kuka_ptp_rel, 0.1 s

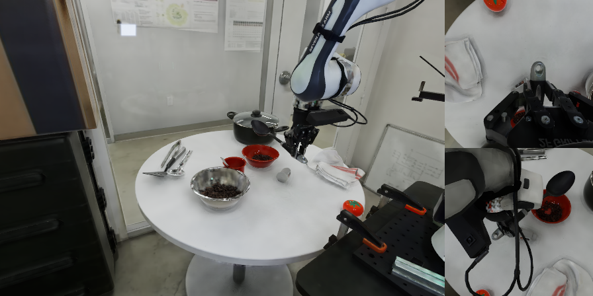R joints -6 21 -2 -142 4 164 -1, 469 -73 154, 2 1 -100, 18 98 1, 29. Camera 27 546 520, 74 -51 -44, -56 -83 1

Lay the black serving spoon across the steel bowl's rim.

PTP_REL {A1 1.78, A2 -1.61, A3 1.35, A4 -0.36, A5 -0.77, A6 -1.24, A7 0.47}
GRIP(0.2)
